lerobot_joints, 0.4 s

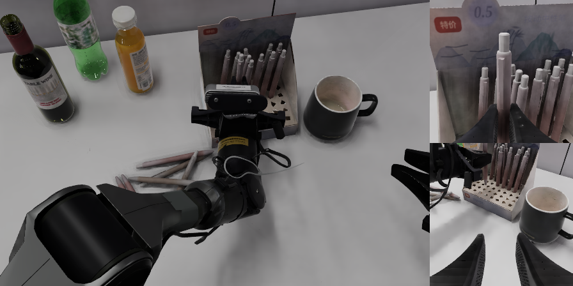R joints -41 70 -13 -96 -65 40, 244 -259 169, 74 57 -36, 61 -79 -1, 25. L joints -56 133 -79 -57 -55 35, 445 -60 122, 97 -18 -16, -19 -98 -2, 9. Camera 13 38 697, 49 -7 -87, -13 -99 0
{"right_j1.pos": -40.9, "right_j2.pos": 70.1, "right_j3.pos": -12.7, "right_j4.pos": -95.8, "right_j5.pos": -65.2, "right_j6.pos": 40.2, "right_grip.pos": 25, "left_j1.pos": -55.7, "left_j2.pos": 133.1, "left_j3.pos": -79.2, "left_j4.pos": -57.3, "left_j5.pos": -55.1, "left_j6.pos": 35.4, "left_grip.pos": 9}

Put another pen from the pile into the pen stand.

{"right_j1.pos": -40.9, "right_j2.pos": 70.1, "right_j3.pos": -12.7, "right_j4.pos": -95.8, "right_j5.pos": -65.2, "right_j6.pos": 40.2, "right_grip.pos": 25, "left_j1.pos": -53.4, "left_j2.pos": 136.7, "left_j3.pos": -84.9, "left_j4.pos": -56.8, "left_j5.pos": -54.6, "left_j6.pos": 37.4, "left_grip.pos": 0}
